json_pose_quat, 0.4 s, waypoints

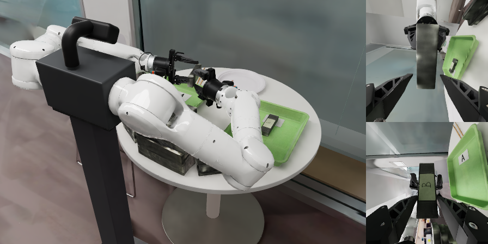R 474 -58 262, 36 93 -4, -7 -2 -100, 41. L 532 -30 258, 23 -97 0, -7 -2 -100, 61. Camera -537 -608 922, 69 41 -60, 50 -86 -1
{"right": {"position": [0.474, -0.058, 0.262], "rotation": [0.683, -0.705, 0.156, -0.107], "gripper": 0.041}, "left": {"position": [0.532, -0.030, 0.258], "rotation": [0.056, -0.109, 0.699, -0.705], "gripper": 0.061}}

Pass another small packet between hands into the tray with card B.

{"right": {"position": [0.481, -0.066, 0.255], "rotation": [0.659, -0.728, 0.150, -0.116], "gripper": 0.026}, "left": {"position": [0.522, 0.005, 0.259], "rotation": [0.053, -0.109, 0.706, -0.698], "gripper": 0.062}}
